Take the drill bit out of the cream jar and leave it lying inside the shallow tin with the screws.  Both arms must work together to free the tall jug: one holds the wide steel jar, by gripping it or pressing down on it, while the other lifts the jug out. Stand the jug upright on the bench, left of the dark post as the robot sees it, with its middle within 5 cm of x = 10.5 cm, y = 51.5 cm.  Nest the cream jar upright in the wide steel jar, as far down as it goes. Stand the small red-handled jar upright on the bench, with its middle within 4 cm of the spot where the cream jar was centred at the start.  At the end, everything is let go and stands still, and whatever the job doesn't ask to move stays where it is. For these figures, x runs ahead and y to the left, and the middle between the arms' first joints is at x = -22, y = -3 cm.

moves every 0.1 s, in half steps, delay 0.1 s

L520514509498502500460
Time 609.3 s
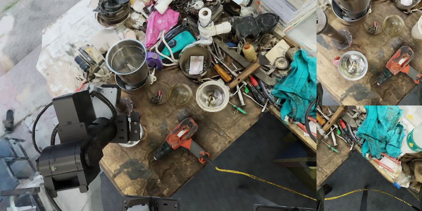C573 R588639275504588547600499492098 L450641279504589546600499494098

L537528519496506501460
L557544530496508501460
L562548535496508501462
L563548541496504503471
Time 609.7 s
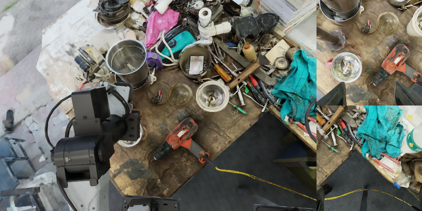C573 R588639275504588547600499492098 L457645281506590543599499488041

L542532534500500502489
L542532534500500502500
L546536533500500502500
L561546539498506502500
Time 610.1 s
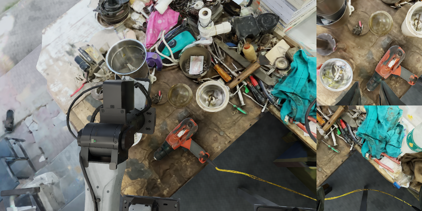C573 R588639275504588547600499492098 L467652286507591541599500483022

L548540533
L546538533498502500500
L550536535500502500500
L562546537498506500500
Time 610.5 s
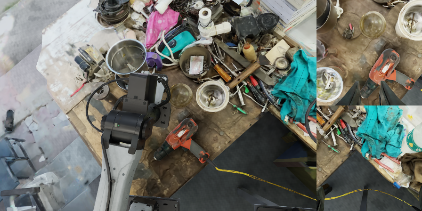C573 R588639275504588547600499492098 L474658290508592538598500480022

L549540531
L549542531496504503500
L552542532498504502500
L564550535496506503500
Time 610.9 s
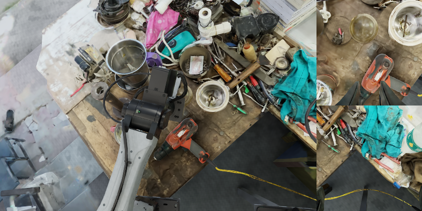C573 R588639275504588547600499492098 L483665294509593535597500475022

L551538530
L549538531500502500500
L550536535502504500500
L561544539500506500500
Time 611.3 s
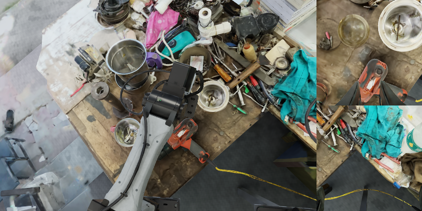C573 R588639275504588547600499492098 L492674298510594532596500471022

L552536532
L550534535502504500500
L552532536504504499500
L561540541504504499500
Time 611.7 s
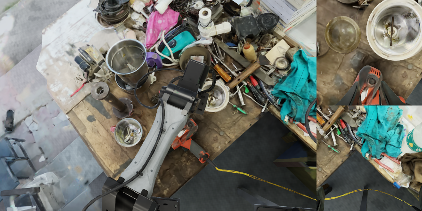C573 R588639275504588547600499492098 L500683302510595528595500468022

L550536535
L547538531504502499500
L541532532506502499500
L543534532506502499500
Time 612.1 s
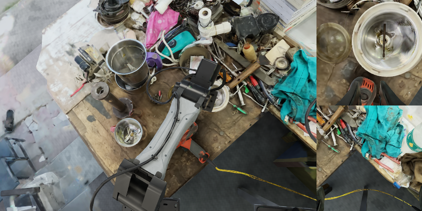C573 R588639275504588547600499492098 L506691305510596527594500465022

L541534530504502499500
L534524525
L528516524504502499500
L525510520
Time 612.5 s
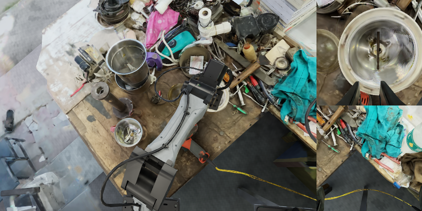C573 R588639275504588547600499492098 L511698307510596526593500464022

L523508519
L521510515
L521510515
L519510515
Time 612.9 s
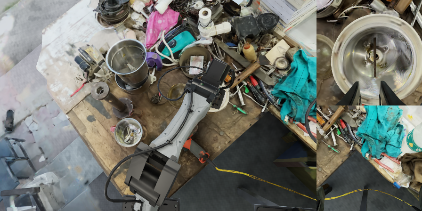C573 R588639275504588547600499492098 L513700309511596527593500463022

L521510515502500500500
L516504512
L514500510
L511496508
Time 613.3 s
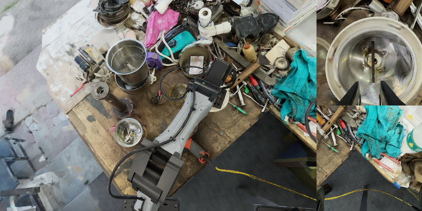C573 R588639275504588547600499492098 L514702310511596527593500463022

L511496508
L511496508
L511496508
L507498505
hold
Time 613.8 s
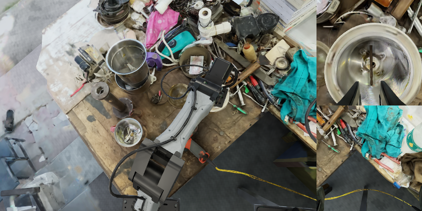C573 R588639275504588547600499492098 L515701311512595528593500463022

hold
hold
hold
hold
